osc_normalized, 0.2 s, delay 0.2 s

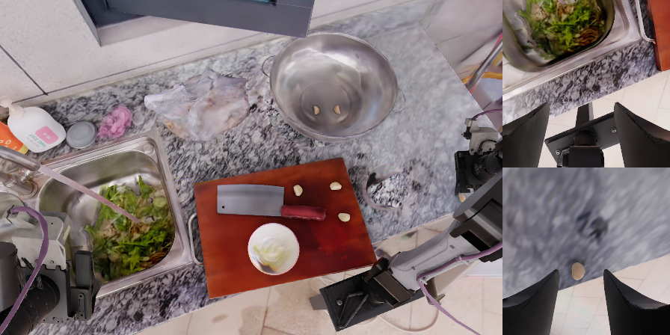R 134 -642 28, 15 -17 -97, -35 -93 10, 44. L 188 227 272, 53 -23 -82, -41 -91 -1, 64. Camera 46 -25 859, 37 -13 -92, -34 -94 0

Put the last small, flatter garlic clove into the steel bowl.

[0.001, 0.003, -0.006, 0.010, 0.002, 0.001, -0.01, 0.000, 0.000, 0.000, 0.000, 0.000, 0.000, -0.48]
